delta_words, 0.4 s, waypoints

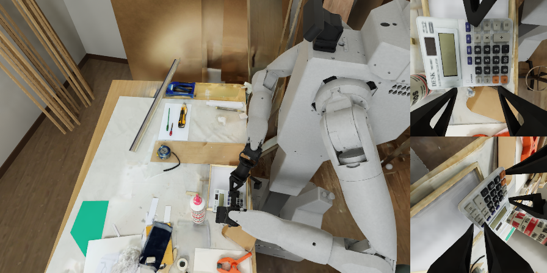R 127 1130 506, -37 79 -49, -47 -61 -64, 20. L 112 1140 385, 3 95 31, 99 1 -13, 79. Camera 1195, 0 82 58, 100 0 0

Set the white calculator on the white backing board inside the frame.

R left 9 away 41 tipnear 2 ccw 1 tipleft 2 close 1 L down 8 away 60 tipaway 2 open 1
